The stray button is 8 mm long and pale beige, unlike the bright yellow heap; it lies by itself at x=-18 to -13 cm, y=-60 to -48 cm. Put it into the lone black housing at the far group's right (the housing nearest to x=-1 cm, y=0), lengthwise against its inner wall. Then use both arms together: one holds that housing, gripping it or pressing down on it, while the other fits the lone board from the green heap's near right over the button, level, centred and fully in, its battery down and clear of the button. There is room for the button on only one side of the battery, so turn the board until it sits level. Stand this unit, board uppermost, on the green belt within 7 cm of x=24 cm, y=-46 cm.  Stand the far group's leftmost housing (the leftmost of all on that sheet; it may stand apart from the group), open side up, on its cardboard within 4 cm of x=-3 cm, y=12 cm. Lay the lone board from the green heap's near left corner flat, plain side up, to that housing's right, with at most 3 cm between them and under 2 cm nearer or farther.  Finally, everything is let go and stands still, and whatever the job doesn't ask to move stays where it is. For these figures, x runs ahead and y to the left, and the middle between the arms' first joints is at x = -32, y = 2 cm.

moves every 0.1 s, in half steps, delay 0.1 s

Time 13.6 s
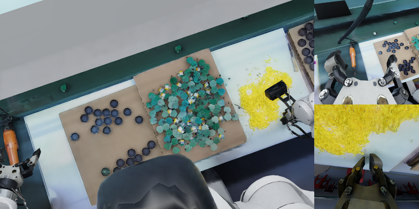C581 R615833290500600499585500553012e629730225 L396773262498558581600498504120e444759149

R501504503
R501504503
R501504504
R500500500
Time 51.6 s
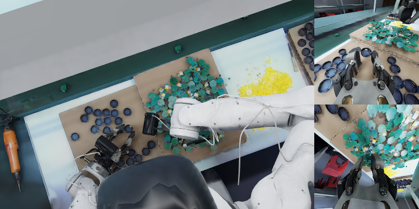C581 R518808279500600501518499598021e593732283 L476818281559509580580501440029e445766165

R390498497498546499500e389512532
R388498496500546500500e387502527
R390498503502544501500
R398506499500526500500
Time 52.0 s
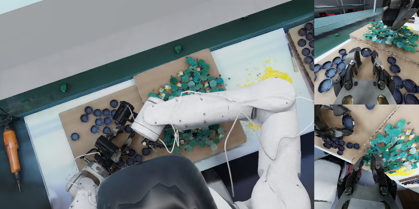C581 R495808278500600501551499586021e572736288 L476818281559509580580501440029e445766165

R402510498500510500500
R430508497e424482503
R452506500e447474508
R481502509
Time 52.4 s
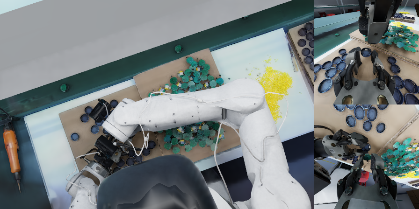C581 R477810277500600500558501581021e555736288 L476818281559509580580501440029e445766165

R494500505
hold
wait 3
R502512501
R501520498
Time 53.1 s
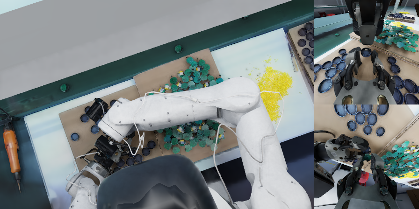C581 R476810278500600501558499581021e552734289 L476818281559509580580501440029e445766165

R501520496
R501518496e492486506
R501516498e491480508
R503512505
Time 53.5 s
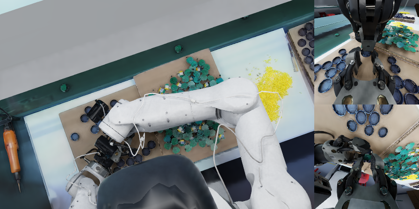C581 R476814277500600500558500581021e551734288 L476818281559509580580501440029e445766165

R501512503
R500512500
R501512498
R501512498e492490504
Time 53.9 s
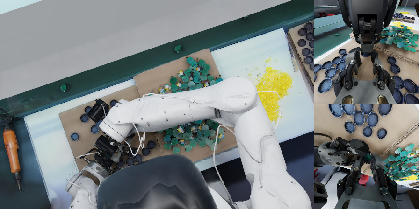C581 R476816278500600501558499581021e551733289 L476818281559509580580501440029e445766165

R501508496e494488505
R501500503
R501500503
hold
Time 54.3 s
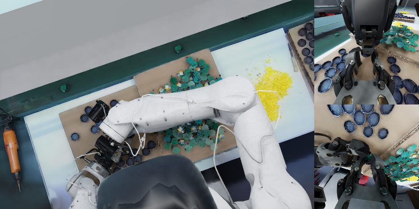C581 R476817278500600500558500581021e550732289 L476818281559509580580501440029e445766165

hold
R500500500500500500514
R500500500500500500508
hold
hold
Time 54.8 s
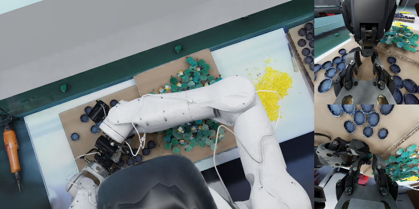C581 R476817278500600501558500581029e550732289 L476818281559509580580501440029e445766165

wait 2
R501496504
R502492507
R505494512
R505498512
R503498509
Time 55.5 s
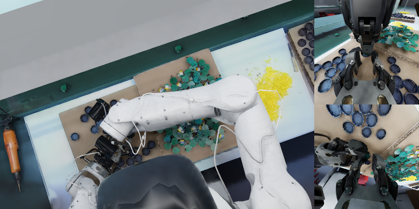C581 R476817279500600501558499582029e550731290 L476818281559509580580501440029e445766165

R503500509e498484506
R503504509e498484508
R503506511
R501504504
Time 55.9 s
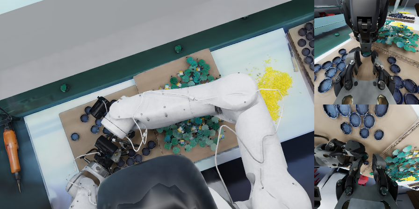C581 R477817281500600501558500581029e551730290 L476818281559509580580501440029e445766165

R500504500
R499504497
R499504497
R499506497
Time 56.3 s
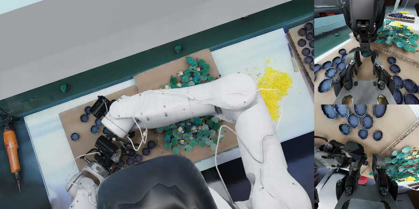C581 R477817281500600501558499581029e550730290 L476818281559509580580501440029e445766165

R501506498
R500500500
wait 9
R499494497501500503505
R499488497505500506505
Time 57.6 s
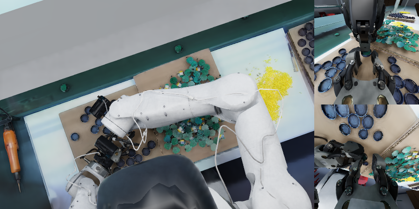C581 R477818281500600501558499581029e551730290 L476818281559509580580501440029e445766165

R495490494510500514506
R492494491514500521500
R492498485516500524505 L501504498
R493500481515500526500 L501504498
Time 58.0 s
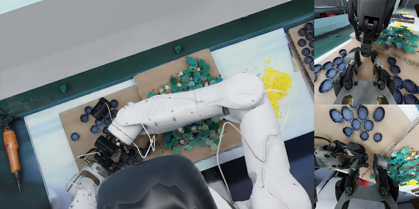C581 R475816281489599510559498581035e556731291 L475818282559508580580501440029e445766165

R497504484511500518500
R500508487505500510500
R500510494
R504514495
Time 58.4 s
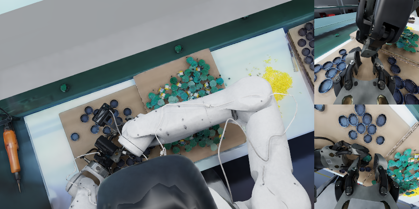C581 R474817279478596517558499581038e561735289 L476818282559509580580501440029e445766165

R503514497e506520489
R503508499500500500494e505516491
R501504496498500499494
R500500500498500499488
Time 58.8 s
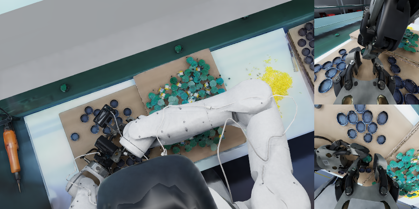C581 R474819279478596517558499581035e562737288 L476818282559509580580501440029e445766165

R500500500500500500488
R498498499500500500488
R500498500500500500488
R498498499500500500494
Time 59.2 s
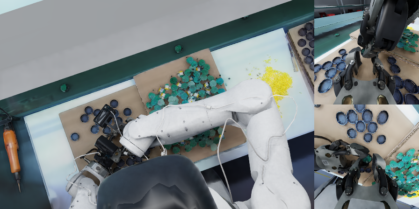C581 R475819279478596516558499581028e562737288 L476818281559509580580501440029e445766165

R498498499500500500494
R500498500500500500494
R500498500500500500504
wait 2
L500500500500500500514
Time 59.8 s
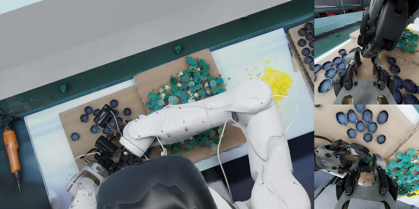C581 R475819279478596517558499581028e562737288 L476818281559509580580501440029e445766165

L500500500500500500513
L500500500500500500509
hold
hold
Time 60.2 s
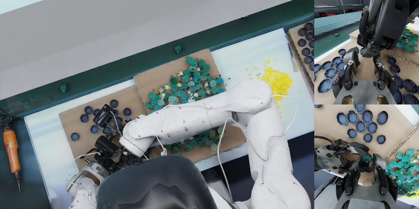C581 R474819279478596517558499581028e562737288 L476818281559509580580501440040e445766165

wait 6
R513486512 L488492484
R523470526 L477484467
R544464554501508503500 L455480456495500503500
R561466572501514503500 L444478453489500507500
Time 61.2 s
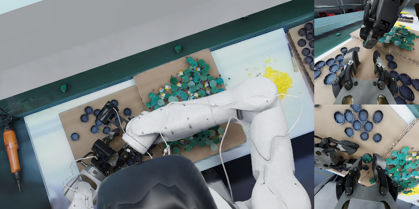C581 R478816282478596516559500581029e566735289 L472816277560510580580501440040e443765161

R573480582502520501500 L440488471473498521500
R574490584502522501500e576500484 L447496488459500529500
R576498585500524500500e574506477 L445488502461500532500e488492486
R580502580498526499500 L441492509460498534500e475500505
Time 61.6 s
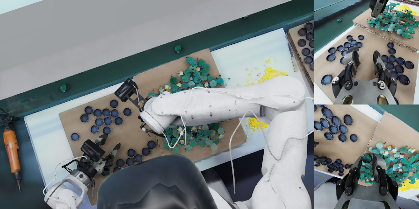C581 R493812298480596520569499572029e581732288 L461817272556538574580499440040e442761153

R579500582500526500500 L444496510458502533500
R579500583502524501500 L446492512459502531500
R579500583500524500500 L442490517460500534500e459516558
R580500584500526500500 L444490518460500534500e437512568
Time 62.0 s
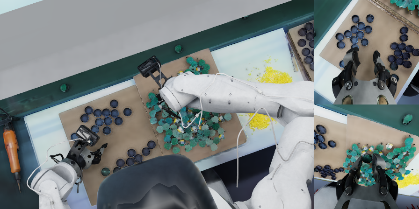C581 R508812314484596522581500559029e592730285 L449819271542573554581498441040e439763159

R580498586502526501500e536502480 L443494514458504533500
R580500584502526501500e529504480 L447494517459504531500
R581502582500526500500 L445498516458502533500
R581502582500524500500 L447498517459500531500e354446611
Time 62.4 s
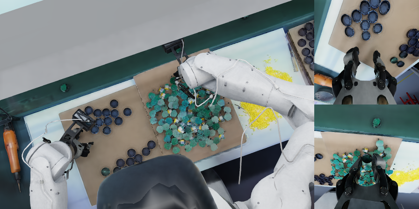C581 R522812329488596525589500545029e598730282 L437820271524593529581497441040e430766173

R580498586500524500500 L453498515466502527500e320408607
R582498587502526501500 L436502505469504532500
R580502586502528501500 L464500508481504519500
R580510584503528499500 L479496508492504512500
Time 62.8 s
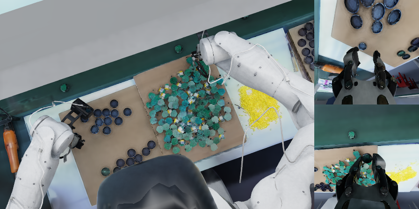C581 R540813347493596526596500527029e600729281 L428821273505600502581497442040e404752195

R573526582503516499500 L491498501
R566542577500506500500e463524509 L496498501
R561554565e455530511 Le477472512
R551564550 Le472466516
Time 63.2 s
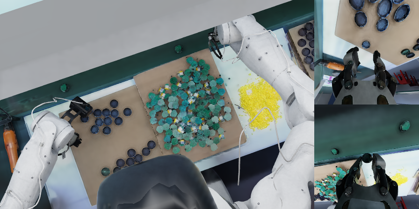C581 R555819364496596528598499518028e595731283 L427821273502600499581498441040e400748199

R537550535 L494498505
R526532525
R510514514 Le485480508
R503502505 Le482478509
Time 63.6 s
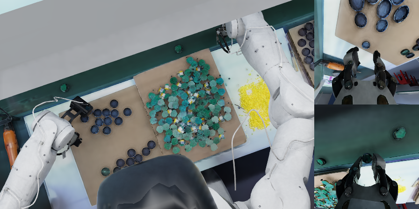C581 R562828370496596527599500516028e587734285 L427821274502600499581498441040e398745201

L494498500
hold
hold
hold
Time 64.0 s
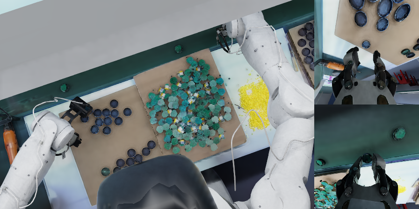C581 R562828370496596527599500516028e586735285 L426821273501600499581498441040e396743202

hold
hold
hold
hold
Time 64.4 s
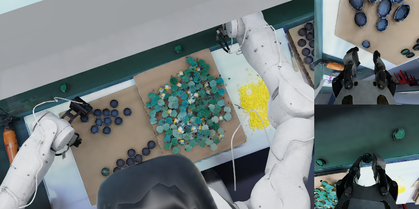C581 R562828370496596527599499516028e586735285 L426821273501600499581498441040e396743202

R500508500 L499516502
R500514500 L499528504
R501514498 L498528499
R501516496 L501524498e494488513
R501516496 L501522498e491482514
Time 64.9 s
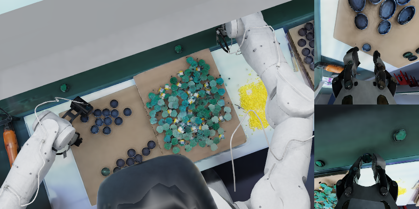C581 R562830371496596528599500517028e585735286 L427825274502600499581498441040e397743203

R499516496 L492516499
R499512496 L494512500
R501508496 L498512499
R501506496 L500512500
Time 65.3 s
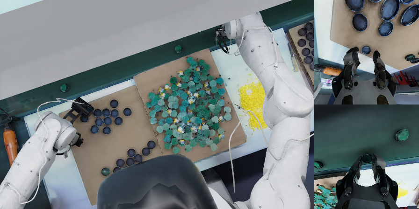C581 R561832371496596528599500517028e583736286 L426828274501600499581498441040e396741204

R501504498 L498514499e494488511
R501504498 L499514497e492484512
R501504498 L492506499
L496502499500498500494
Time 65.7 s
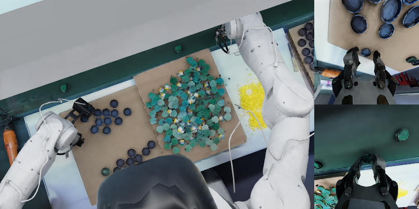C581 R562832371496596527599499516028e583736286 L427830274502600499581498441040e395740206

L498502499500498500494
L498502499500500500488
L498502499500500500488
L498502499500500500488
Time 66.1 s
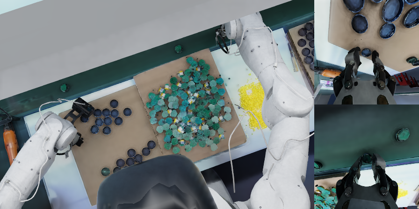C581 R562832371496596527599499516028e583736286 L426830274502600499581498441030e395740206

L498502499500500500488
L498502499500500500494
L500502500500500500494
L501500498500500500494
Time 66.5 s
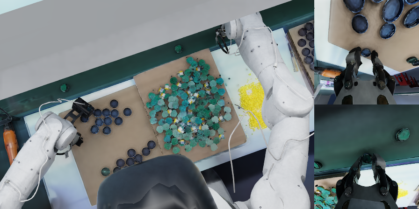C581 R562832371496596527599499516028e582736286 L426830274502600499581498441028e395740206

L499500497500500500504
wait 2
R500504500
R500508500
R501508498
R501506498
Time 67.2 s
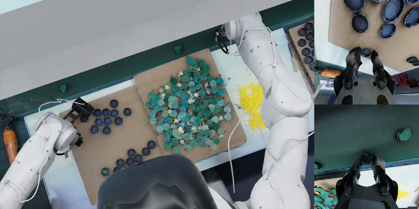C581 R562833371496596527599499517028e582736286 L426830274502600500581498441028e395740206

hold
R500504500
R499504502
R500504500
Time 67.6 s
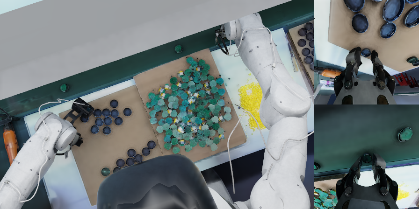C581 R562834370496596527599499517028e581737286 L426830274502600500581498441028e395740206

R500502500
R500502500
R500504500
R500504500
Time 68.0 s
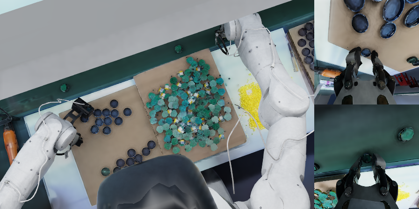C581 R562835370496596527599499516028e580737286 L426830274502600500581498441028e395740206

R500504500
hold
R500500500
hold
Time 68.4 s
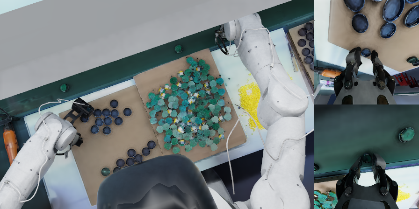C581 R562835371496596527599499516028e580737286 L426830274502600500581498441028e395740206

hold
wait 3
R500500500500500500514
R500500500500500500506
R500498500500500500510
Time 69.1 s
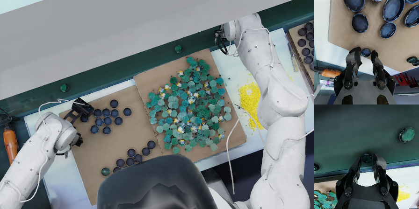C581 R562835371496596527599499517034e580737286 L426830274502600500581498441028e395740206

R500496500500500500506
R502496501500500500505
R504498501
hold
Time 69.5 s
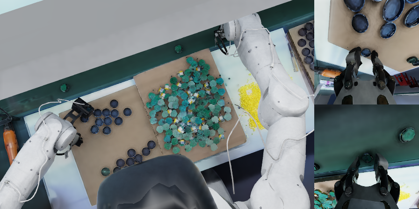C581 R561835371496596527599499517042e581737286 L426830274502600500581498441028e395739206

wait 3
R502478501 L500480500
R499456502 L500460500
R496432499 L515450505502496501500
R492420493 L528450505502492501500
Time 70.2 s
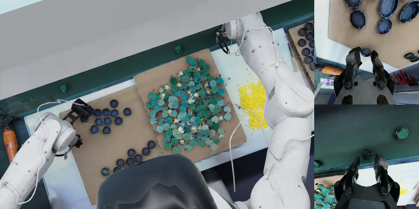C581 R562830370497596526599499517042e586735285 L427826273501600498581498442028e394738205

R481414469 L563468493503486499500e501492517
R471416445504496501500 L588486486503480499500e511500524
R459448418503488503500 L603494478501482498500
R455482398501486503500 L603494478501480498500
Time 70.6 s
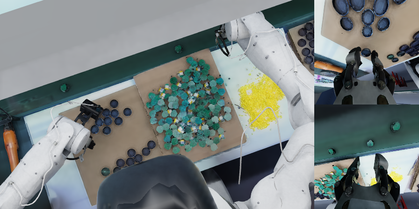C581 R558814361496596528598499518042e600729281 L440821270501600499588498453028e395738208

R453500389502488501500 L588502482502482501500
R453502391502488501500e540506460 L574508484500486500500e524508531
R453504389501486503495e533508462 L545522491501494498500e512496527
R453500389501488503495 L516532503
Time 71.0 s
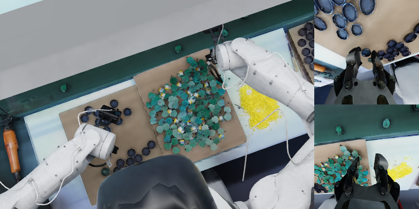C581 R549813340493595529597499526041e610728273 L457823265502600499593497464028e400742212

R455500389502488501495 L499534504
R451500390502488501500 L499528504
R453502389500488500500 L499520504e502492515
R453502389501488503500 L499514504e498486518
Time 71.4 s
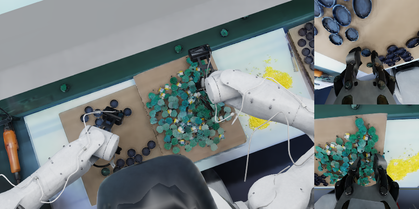C581 R539813318490595530594499533036e614729268 L458829265503600499593497464028e402743214

R455502389501488503500 L495504509
R454502387500486500500 L497500510
R449500388501486503495e490590432 L496500507502498501514
R447500383499490504495 L496500507502498501514
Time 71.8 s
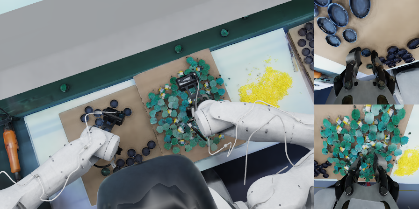C581 R531812297488594531591498542035e614735264 L458830265502600499593497464029e402741216

R451506376497492503495e476600402 L496498505500498500510e497484516
R450506373496490505500 L498498506e496482518
R453514384497492503500 L493498510
R456524394e463560417
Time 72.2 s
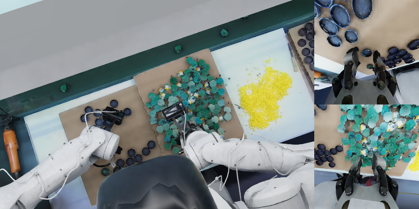C581 R522813275485593532588498548030e609752247 L457830266502600499593498464040e401740217

R466526416e471544426 L503478499
R478524438493500502500 L503456499
R489512474 L494440498
R496504492e494510458 L485434495e468450509
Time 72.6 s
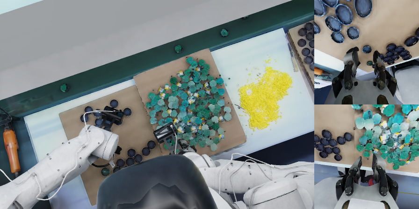C581 R516817262484594530587499549030e604760236 L457826265502600499593498464040e400738217

Re493510450 L457444478e450442484
R501502496 L429454467
L414466452499500502505
Re492506464 L415468450500500500505
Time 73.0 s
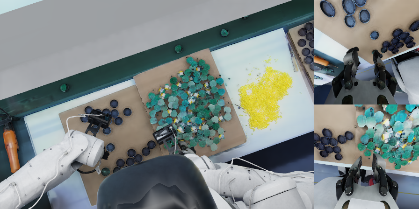C581 R515818260483594530587500549030e603762229 L446814260502600499593498464041e390727210

Re489508448 L415468450501500498505
R501502496 L415468450
L422470454
Re487506450 L433474460
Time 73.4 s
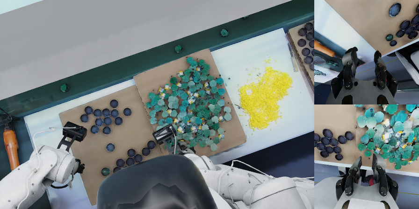C581 R515818260483594530587500549030e602762224 L428808249502600499593498464046e381717194

Re483506436 L458482474
R504502495 L478488485
L494494494
Re493502475
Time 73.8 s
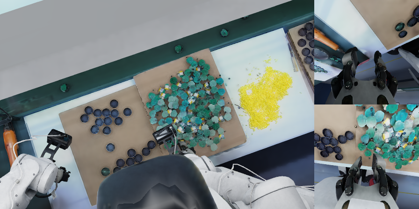C581 R515818260483594529587500549030e600763218 L420805244501600499593499464046e378711185

Re493502475 L506498502
L506498502
L506498502
L504500499
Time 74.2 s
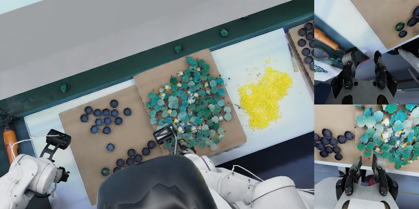C581 R516818260484594530587500549030e600763216 L419805244502600499593498464046e378711184

hold
hold
hold
hold
